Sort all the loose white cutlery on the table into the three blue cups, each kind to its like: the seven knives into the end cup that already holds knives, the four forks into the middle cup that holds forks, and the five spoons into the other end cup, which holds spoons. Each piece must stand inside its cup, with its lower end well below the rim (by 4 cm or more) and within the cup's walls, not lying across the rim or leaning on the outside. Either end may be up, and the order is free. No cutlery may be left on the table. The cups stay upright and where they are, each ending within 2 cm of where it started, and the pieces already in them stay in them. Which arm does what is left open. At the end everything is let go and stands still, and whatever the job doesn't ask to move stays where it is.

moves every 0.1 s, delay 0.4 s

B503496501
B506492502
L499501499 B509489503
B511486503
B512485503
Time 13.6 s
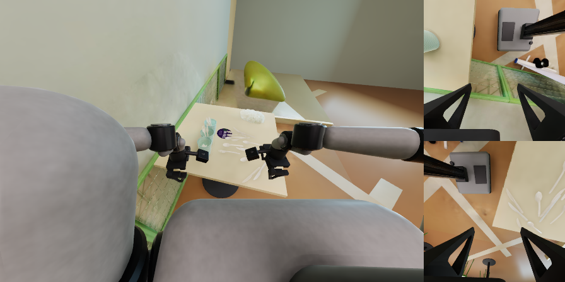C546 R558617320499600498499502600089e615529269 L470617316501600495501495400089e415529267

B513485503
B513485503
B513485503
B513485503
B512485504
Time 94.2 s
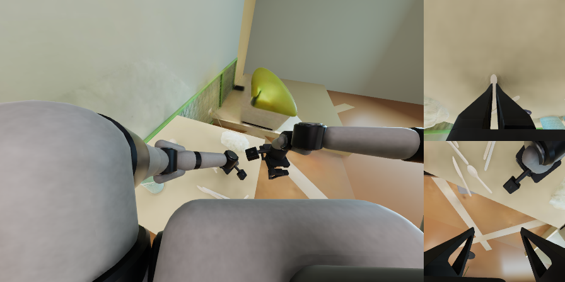C546 R559616321499600498500502600089e616529269 L522670351485598515432501426006e466573301

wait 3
L500498500
L500496500
L499491500500500500523
L499488500499500500523
L495487501499499501513
L494486500
L495487499
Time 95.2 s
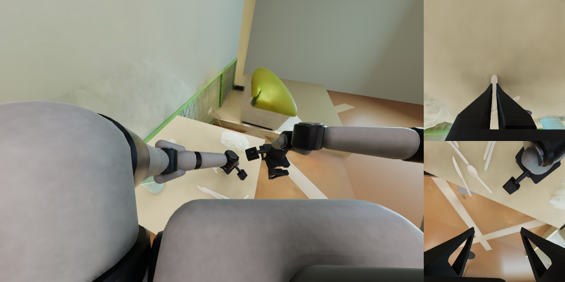C546 R559616321499600498500502600089e616529269 L522670350485598515432501427007e466573301

L495488499
L495493499
L495498498
L496500497
L496500497
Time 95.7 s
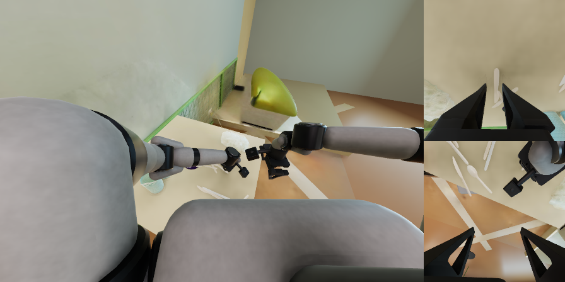C546 R559616321499600498500502600089e616529269 L524663351486598515432502427030e464570302

L496500498
L496500498
L497500499
L498500499
hold
hold
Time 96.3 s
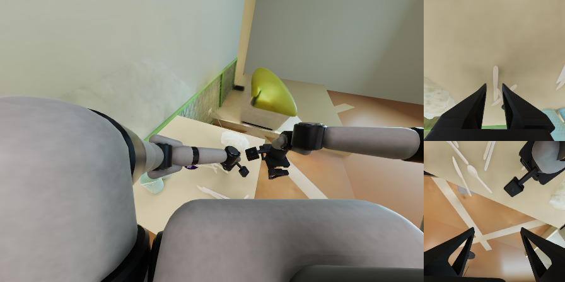C546 R559616321499600498500502600089e616529269 L523662350486598515432501427030e463569302

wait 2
L498501501
L498503502
L497504503
L497504504
L499503504
L499503505
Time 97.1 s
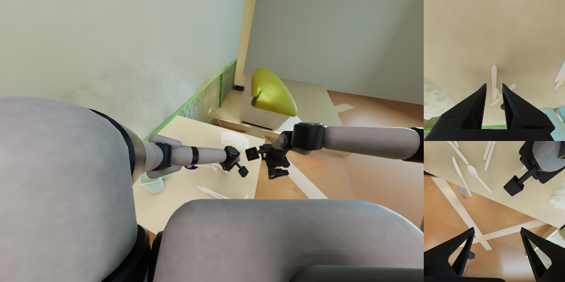C546 R559616321499600498500502600089e616529269 L522662350485598514432500426030e463569302

L499503505
L500503505
L500503505
L500504505
L501503504
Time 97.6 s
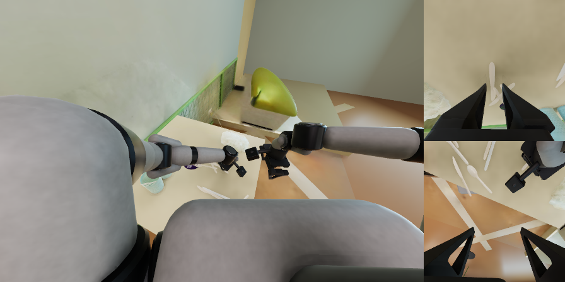C546 R559616321499600498500502600089e616529269 L520663351483598514433499426030e463569302

L502504503
L503504503
L503505503
L506505502
L506505503
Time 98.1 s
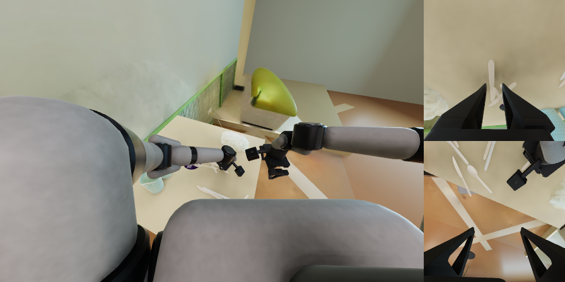C546 R559616321499600498500502600089e616529269 L518665352483598514433499426030e463569302

L505505503
L505504503
L505504503
L506503503
L505503503
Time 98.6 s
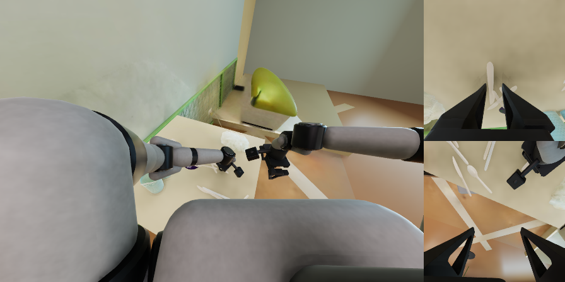C546 R559616321499600498500502600089e616529269 L517668353483598513433498426030e464570301

L505503503
L505504503
L505504503
L506503503
L500500500500500500500
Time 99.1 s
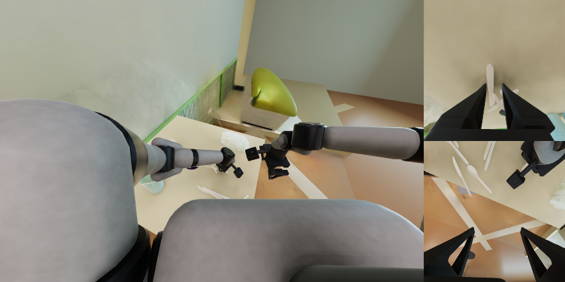C546 R559616321499600498500502600089e616529269 L517669353483598513433498426030e465571301

hold
hold
L502500501
L501500501500500500479
L501500501500500500479
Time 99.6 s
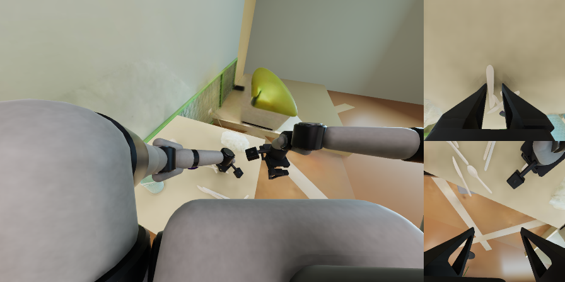C546 R559616321499600498500502600089e616529269 L517670353483598513433498426029e465572301

L502500501500500500490
hold
hold
hold
hold
hold
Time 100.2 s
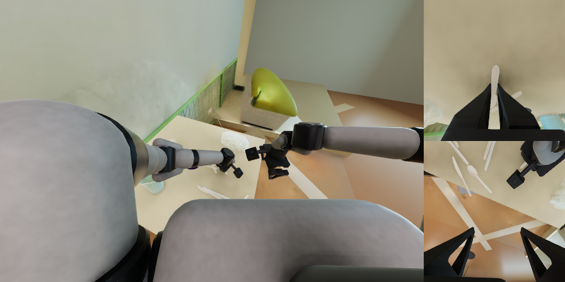C546 R559616321499600498500502600089e616529269 L517670353483598513433498426011e465571301

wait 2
L500494500499500498500
L500487500497500496500
L499478499493500492500
L496472502492499491500
L491467504493497490500
L491466500492496489500
L485467499494493489500
L480468499496491490500
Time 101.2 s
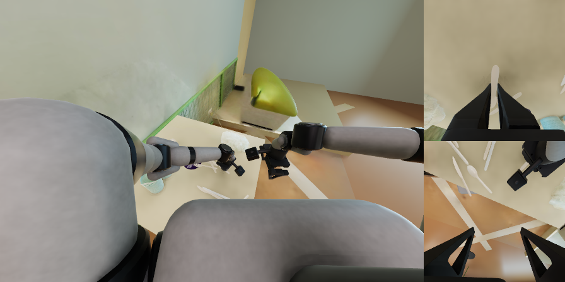C546 R559616321499600498500502600089e616529269 L519665352492599506433499426012e461569301

L475471497497489489500
L471472498497488489500
L467472499497488489500
L466471498497488488500
L467471497497487487500
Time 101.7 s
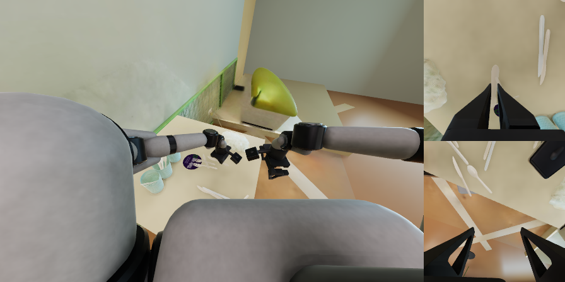C546 R559616321499600498500502600089e616529269 L515648351512599494441502420011e446561299

L467472496497487487500
L467474495496488488500
L468476494496488488500
L468477495497488488500
L467478494497489489500
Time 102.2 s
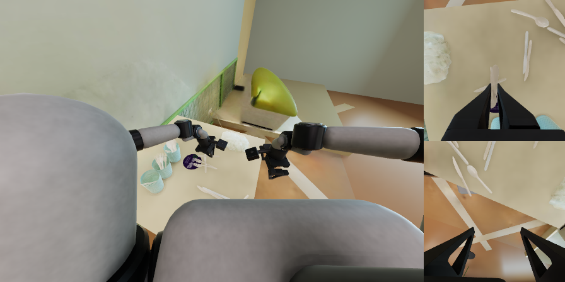C546 R559616321499600498500502600089e616529269 L501632350534594493460508409011e428552289

L465479494496488489500
L465478495496487488500
L462479495497487487500
L461481495497487487500
L459484495496487488500
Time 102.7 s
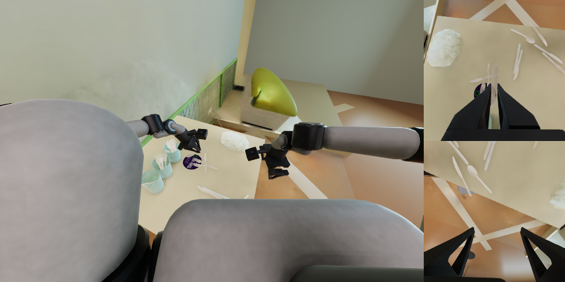C546 R559616321499600498500502600089e616529269 L485620347555584495480507402011e417543277

L458485495496487489500
L459485495496487488500
L458486494495487488500
L458488493495488488500
L458488493496488488500
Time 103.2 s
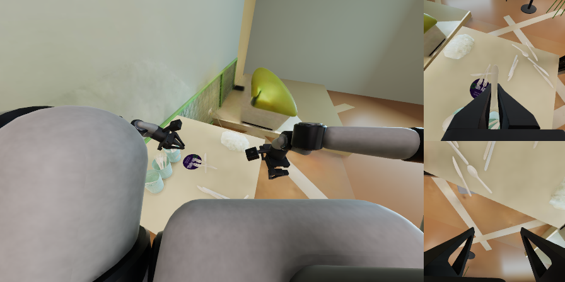C546 R559616321499600498500502600089e616529269 L470610345572569502500503400011e412534267

L458491492496487488500
L458491492495487488500
L460494491495488488500
L461494492496489488500
L465496493496490490500
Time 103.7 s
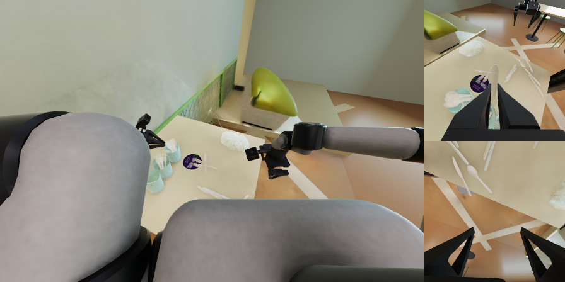C546 R559616321499600498500502600089e616529269 L448602343585550516522492403011e410528260

L469497494496491491500
L476496495497493493500
L479497495498495495500
L485497496499497497500
L488499498499497498500
